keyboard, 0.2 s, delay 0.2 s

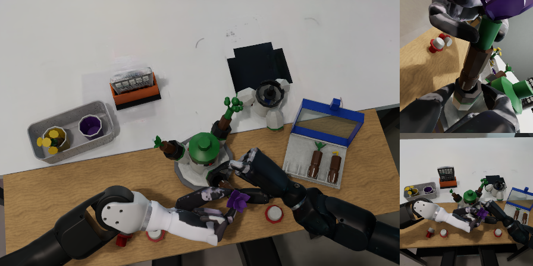R 39 894 225, -95 30 -5, -27 -73 63, 38, tips 1 91 169, 0 146 180, -12 94 122, -29 102 125, -46 105 121. L 61 828 180, 76 -17 63, 61 53 -59, 14, tips -2 110 156, -2 152 161, 11 110 106, 31 106 108, 49 108 108. Camera 1005, 0 94 35, 100 0 0

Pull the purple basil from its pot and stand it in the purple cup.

R> r1 x38 L> a1 x14
